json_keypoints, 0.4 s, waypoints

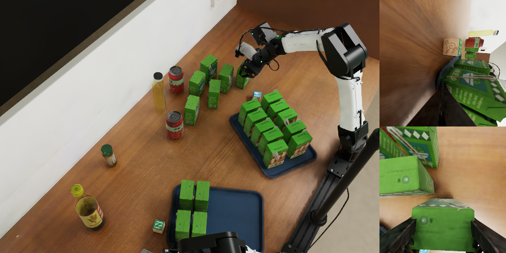R 478 -361 74, 51 4 -86, 7 -100 0, 55. L 301 339 19, 46 -76 -46, 23 -40 89, 0. Camera 78 580 1101, 33 -47 -82, -82 -58 0
{"right": {"points": [416.5, -365.4, 177.4, 475.3, -323.7, 74.4, 480.3, -398.5, 74.2]}, "left": {"points": [245.3, 430.0, 73.7, 302.8, 334.7, 27.7, 298.2, 342.7, 10.0]}}

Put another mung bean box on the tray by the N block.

{"right": {"points": [384.7, -325.9, 291.1, 452.1, -295.6, 192.8, 456.9, -349.4, 194.3]}, "left": {"points": [240.3, 428.8, 62.7, 291.1, 334.6, 7.4, 285.8, 343.8, -9.5]}}
